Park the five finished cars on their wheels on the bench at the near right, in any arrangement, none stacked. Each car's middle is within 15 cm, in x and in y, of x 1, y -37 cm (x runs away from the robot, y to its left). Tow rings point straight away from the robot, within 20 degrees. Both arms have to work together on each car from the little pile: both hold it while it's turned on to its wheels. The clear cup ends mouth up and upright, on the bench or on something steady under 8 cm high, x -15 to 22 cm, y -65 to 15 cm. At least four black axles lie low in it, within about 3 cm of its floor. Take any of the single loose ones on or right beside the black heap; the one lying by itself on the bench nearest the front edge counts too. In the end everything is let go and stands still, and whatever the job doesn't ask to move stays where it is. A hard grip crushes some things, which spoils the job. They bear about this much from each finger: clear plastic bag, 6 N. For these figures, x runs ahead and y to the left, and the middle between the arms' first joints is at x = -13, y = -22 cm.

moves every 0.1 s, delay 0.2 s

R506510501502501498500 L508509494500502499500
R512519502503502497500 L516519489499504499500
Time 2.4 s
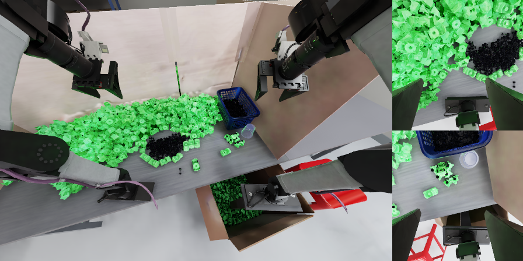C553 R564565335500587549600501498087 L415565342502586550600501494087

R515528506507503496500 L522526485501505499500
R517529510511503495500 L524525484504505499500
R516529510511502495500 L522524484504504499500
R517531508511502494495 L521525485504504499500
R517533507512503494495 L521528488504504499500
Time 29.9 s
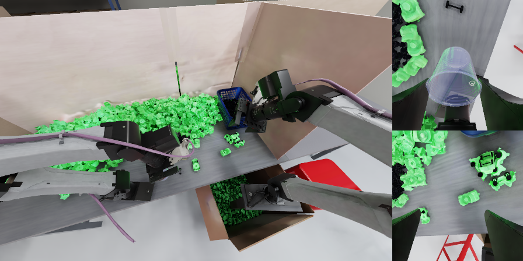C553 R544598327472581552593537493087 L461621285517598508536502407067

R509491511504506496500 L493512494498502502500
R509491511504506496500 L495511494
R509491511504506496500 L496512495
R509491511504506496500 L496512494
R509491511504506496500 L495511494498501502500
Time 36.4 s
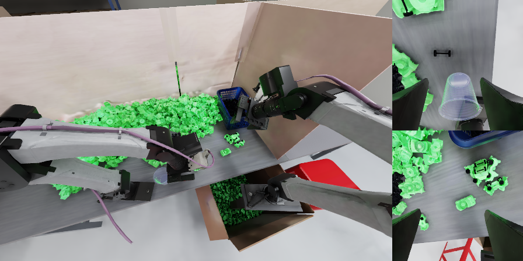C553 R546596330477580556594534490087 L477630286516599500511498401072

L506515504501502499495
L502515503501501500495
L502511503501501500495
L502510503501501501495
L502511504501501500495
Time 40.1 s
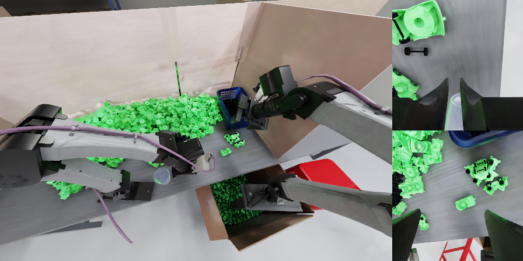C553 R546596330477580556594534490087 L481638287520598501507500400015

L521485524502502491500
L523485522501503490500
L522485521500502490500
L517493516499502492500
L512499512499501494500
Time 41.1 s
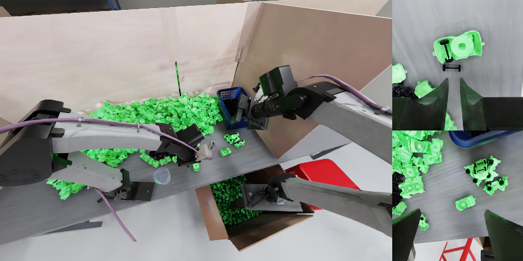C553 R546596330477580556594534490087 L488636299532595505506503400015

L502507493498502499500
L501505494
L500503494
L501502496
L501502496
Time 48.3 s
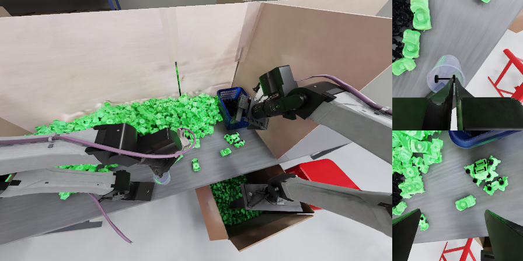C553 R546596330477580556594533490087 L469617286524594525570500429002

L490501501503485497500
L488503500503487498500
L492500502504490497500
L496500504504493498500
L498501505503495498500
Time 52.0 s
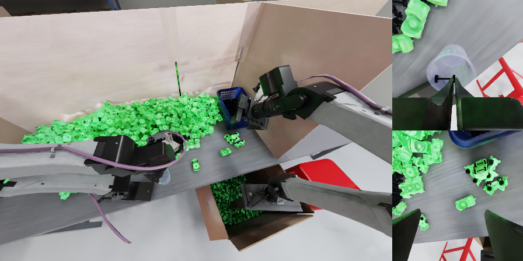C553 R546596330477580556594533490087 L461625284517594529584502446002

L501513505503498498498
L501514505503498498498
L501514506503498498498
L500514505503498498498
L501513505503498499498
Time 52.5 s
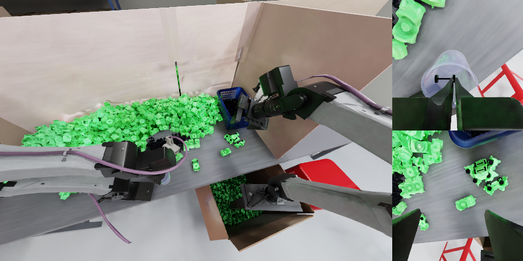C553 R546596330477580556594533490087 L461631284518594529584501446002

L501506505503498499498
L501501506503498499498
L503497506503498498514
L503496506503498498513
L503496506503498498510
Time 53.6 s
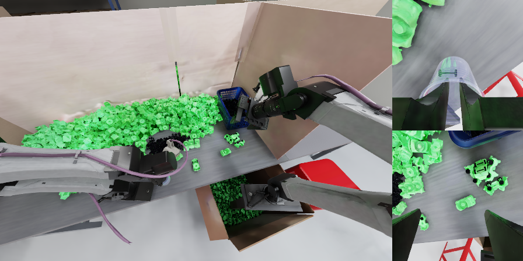C553 R546596330477580556594533490087 L461636284517594529585501447014

L515464511506498491500
L515452513505496491500
L513449513504495492500
L504458514502493497500
L500466515500491499500
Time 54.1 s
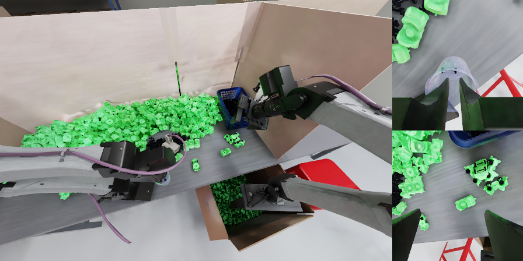C553 R546596330477580556594533490087 L462628286520592534586500448014

L497479524500486499500
L496490530499481499500
L494495533498478498500
L497494534499477497500
L498493535499477496500
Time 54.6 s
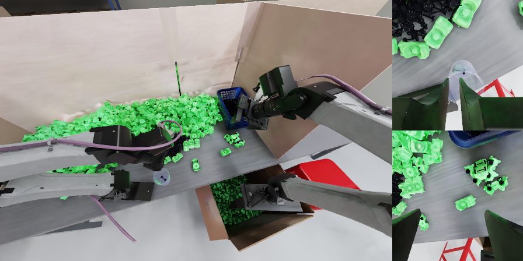C553 R546596330477580556594533490087 L459621295510593536594502467014

L498493535500477496500
L497494536500476496500
L497493537501476496500
L497494538501475496500
L496494538501475496500
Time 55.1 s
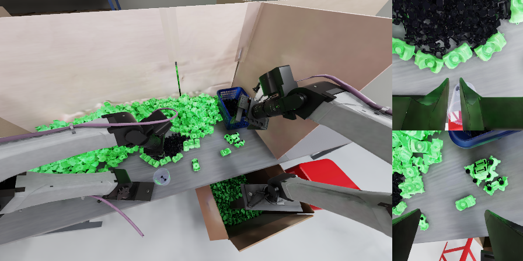C553 R546596330477580556594533490087 L454622308497593536600502501014

L494503531500478498500
L493509523499482499500
L495508515499488500500
L498508510500493500500
L500510507501497499500
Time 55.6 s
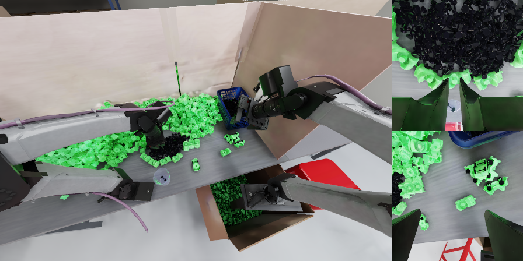C553 R546596330477580556594533490087 L451625319488594531596503529014

L499512505
L495513500
L495509499
L496508499
L498509500
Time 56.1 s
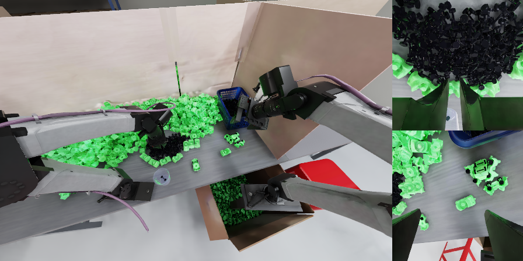C553 R546596330477580556594533490087 L451629321488594532595501532014

L498510499499500501500
L498511499
L498508499
L498506498
L498503499
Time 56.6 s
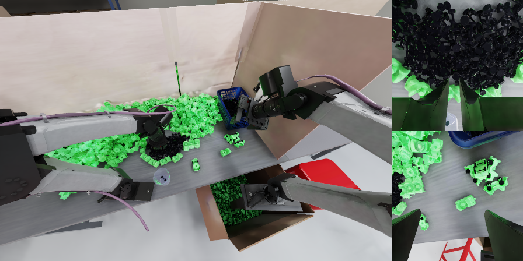C553 R546596330477580556594533490087 L451632322488594532595501532014

L498502499
L498502499
L498502499
L498502499
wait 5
L499503501
L498506501
L498505501
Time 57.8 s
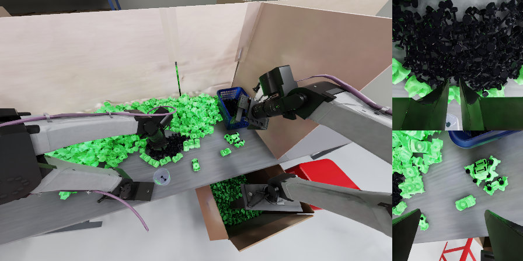C553 R546596330477580556594533490087 L451634321488594531595501532014

L497503500
hold
hold
hold
hold
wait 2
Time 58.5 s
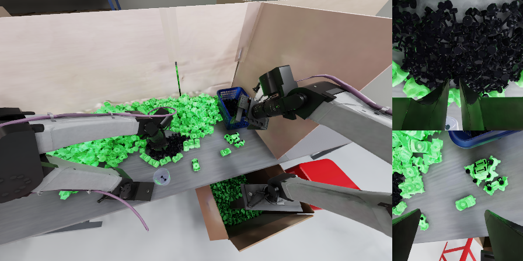C553 R546596330477580556594533490087 L451635321488594531595501532014

L498500500
L498500499
L498503499
L498506499
L497506498
L496508496
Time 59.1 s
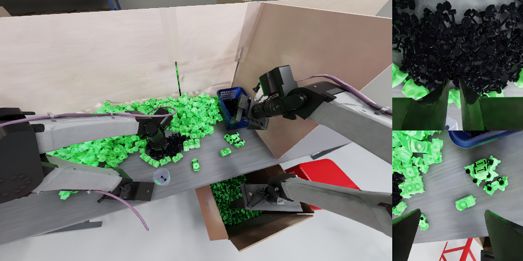C553 R546596330477580556594533490087 L451635322489594532595500532014

L495509495
L495509495498501503500
L495508494497501503500
L495506492497501503500
L495506492497501502495
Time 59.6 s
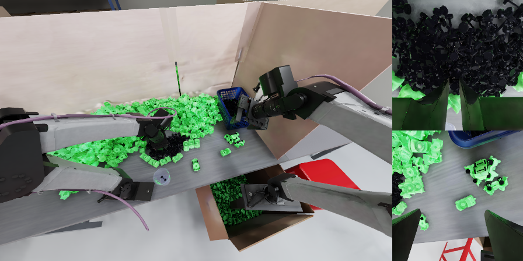C553 R546596330477580556594533490087 L451637323490593534595499532014

L495506492497501502495
L495506492496501502494
L496506492496500502494
L497506492497500502495
L497506492497500502495
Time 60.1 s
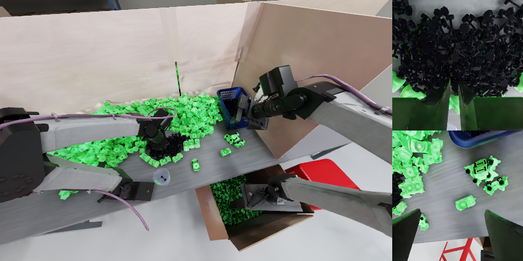C553 R546596330477580556594533490087 L451637323489593534595500532010

L497506492497500502495
L497506492497500501495
L497506492497500502505
L497506492497500502500
L497506492497500502500
L497506492497500502500
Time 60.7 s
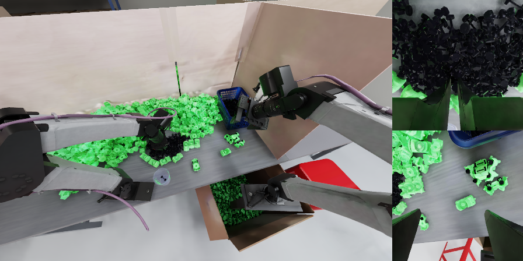C553 R546596330477580556594533490087 L451637323489593534595500531009

L497506492497500502500
L497506492497500502500
L497506492497500501500
L497506492497500502500
L497506492497500502500
L497506492497500501500
L498504495497500501500
L499503497497500502500
L500502499497500502500
L500502499497500501500
L500502499497500501500
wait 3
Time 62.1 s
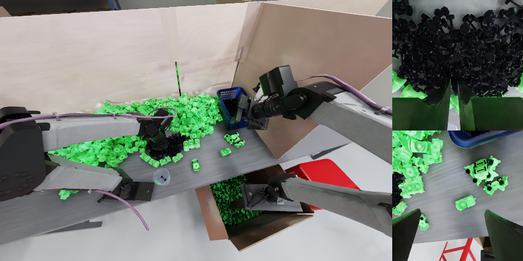C553 R546596330477580556594533490087 L451637323489594533595500531009

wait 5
L499501499
L499500498
L498499498
L498499498
L499498499
L498498498
L498497498
L498497498
L498498498
L499497499
L498497498
L498498498
L499498498
L498498498
L498497498
L498498498
L499496498499500501490
L498495498
L498494499
L499494499
L499493498
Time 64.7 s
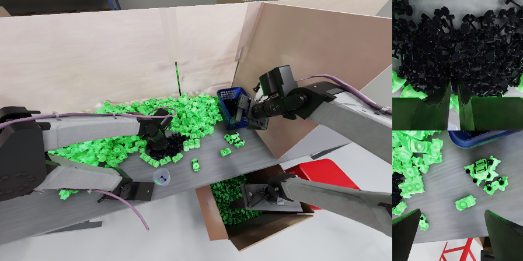C553 R546596330477580556594533490087 L451637323489594533595500532009

L501493499
L501492499
L501492499
L502491500
L502490500
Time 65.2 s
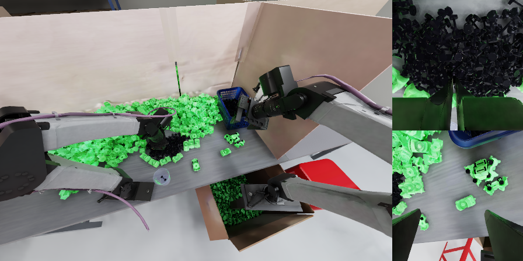C553 R546596330477580556594533490087 L450636323488594532595502532003

L502491501
L502491501
L502491501
L502491501
L502491501
L502491501
L502493502
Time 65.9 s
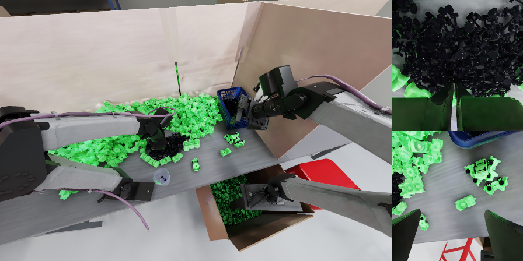C553 R546596330477580556594533490087 L450636322488594531595502532002

L502494504
L503496504
L503496504
L503496504
L503496504
L503496504
L503496504
L504497504
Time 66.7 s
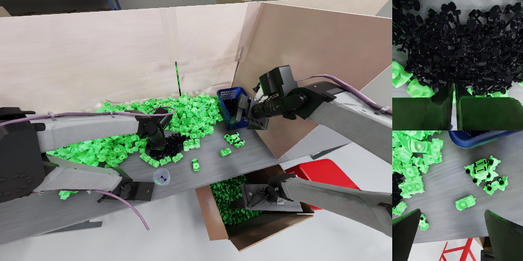C553 R546596330477580556594533490087 L449635321487594530595503532002

L504497503
L503498502
L504498502
L503498501
L504498501
L504498502
L504498502
L504498502
L504499501
L504499501
L506491503501500498505
L508482505502500497500
L513471505504499495500
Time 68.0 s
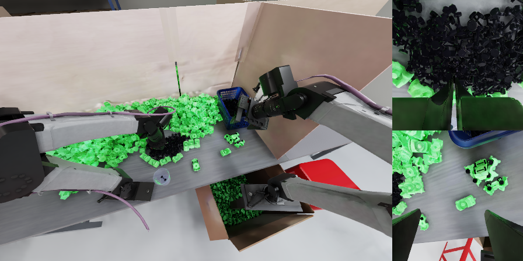C553 R546596330477580556594533490087 L449634322486594531595503532002

L515466502505499495500
L517466487505494495500
L517469472504489494500
L515482463504486494500
L515493464504485494500
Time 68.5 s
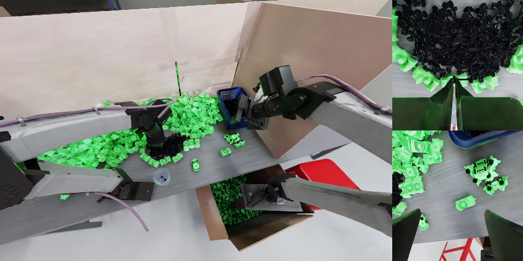C553 R546596330477580556594533490087 L451623319487594533595502532002

L513503463503484495500
L507508470501486497500
L505509467500486498500
L505507463499487498500
L506507461499488498500
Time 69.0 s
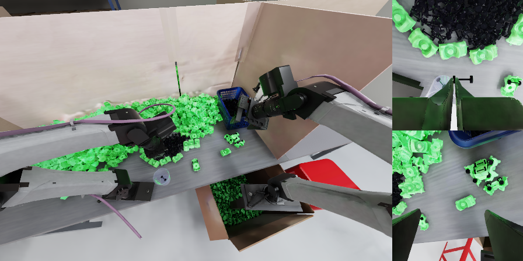C553 R546596330477580556594533490087 L456618304487593535591497542002

L505507470500488497500
L502508474499491500500
L499509476499494502500
L498510478498496503500
L497510482498497504500
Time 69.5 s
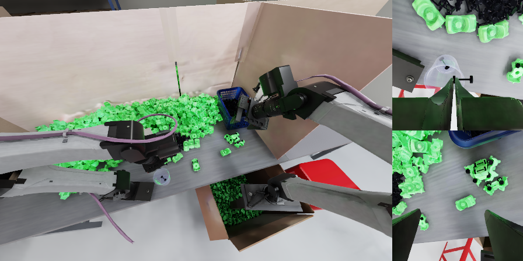C553 R546596330477580556594533490087 L458618290486593534588496548002

L496510484498498505500
L496510485497498505500
L496512490498498503500
L496514494498499503500
L495517496498500503500
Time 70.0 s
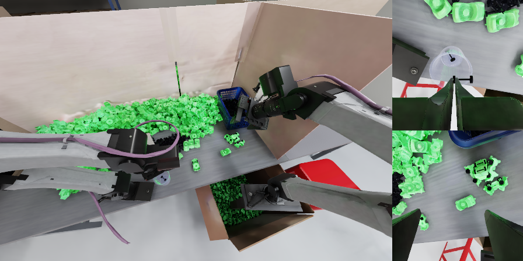C553 R546596330477580556594533490087 L458619286484593534588498548002

L496515496498501503500
L496512496498501503500
L496510496498500503500
L496509497498500502500
L496508497498500502500
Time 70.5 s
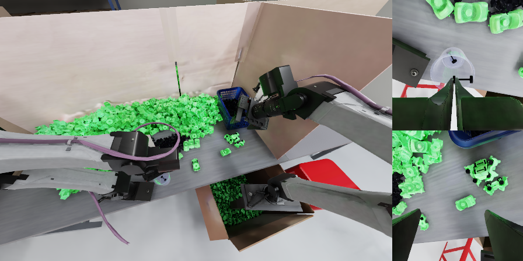C553 R546596330477580556594533490087 L457621286483593534588499548002

L496508497498500502500
L497508496498501502500
L497508497498501502500
L496508497498500502500
L496508496498500502500
L496508496
L497508497
L497508497
L496508497
L496508496498500502500
L496508497
L496508497
L496508497498500502500
L496508496
L496508497
L497506497
L498505497
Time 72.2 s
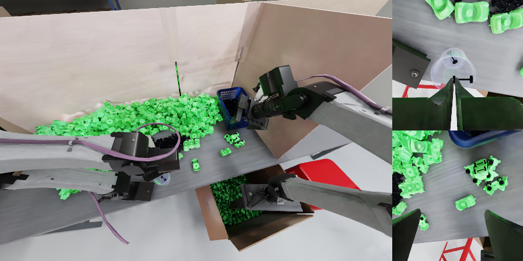C553 R546596330477580556594533490087 L457621286483592534588499547002

L498505497
L498505497
L498505497
L498505497
L499504497
L499503497
L500502497
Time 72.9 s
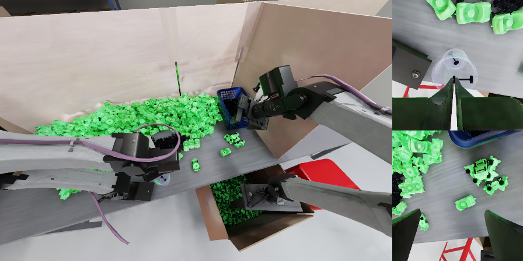C553 R546596330477580556594533490087 L457622285482592534588500547002

L500502498
L502507496499500501490
L503513495
L501519495
L500522495
L499523496
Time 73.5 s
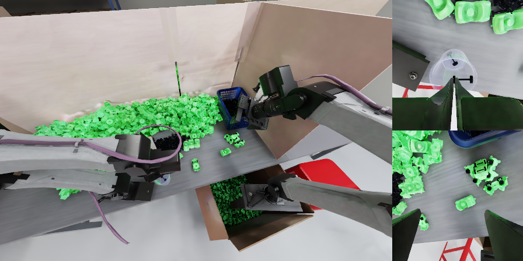C553 R546596330477580556594533490087 L457625285483593534588500547002

L498524496
L498522496
L498520496
L498513496
L498507496
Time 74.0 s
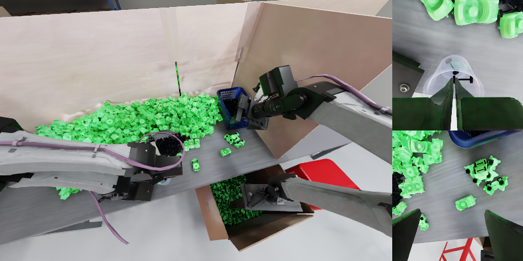C553 R546596330477580556594533490087 L458635285482592534588500547002

L500503496499499501514
L500502496499499500513
L500502496499499500510
L501502496
L501502496
